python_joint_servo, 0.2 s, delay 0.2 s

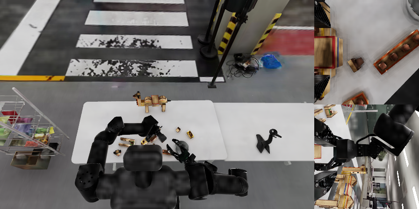R joints -3 -66 69 -95 -27 -56 -18, 315 -171 247, 77 64 -1, 64 -77 1, 47. L joints -78 2 -118 -69 4 22 -55, 427 -47 81, 1 0 -100, -66 75 0, 87. Camera -94 -38 1429, 53 -4 -85, -4 -100 2
right.servo_j([-0.049, -1.148, 1.212, -1.664, -0.475, -0.977, -0.319])
right.gripper.move(0.047)
left.servo_j([-1.367, 0.036, -2.061, -1.202, 0.078, 0.379, -0.960])
left.gripper.move(0.087)

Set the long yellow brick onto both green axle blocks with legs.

right.gripper.move(0.048)
left.servo_j([-1.323, 0.040, -2.026, -1.170, 0.039, 0.366, -0.974])
left.gripper.move(0.088)
